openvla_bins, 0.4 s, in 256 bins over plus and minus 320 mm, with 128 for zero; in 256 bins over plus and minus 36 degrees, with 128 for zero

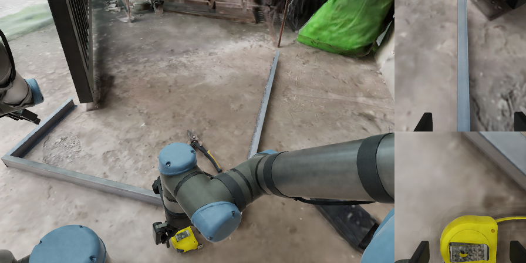R -38 287 707, 1 75 66, 91 -28 31, 87. L -622 -41 961, 14 33 93, 96 17 -20, 87. Camera 706, -1 -75 -66

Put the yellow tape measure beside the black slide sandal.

128 129 129 128 128 128 254 128 128 128 128 128 128 255
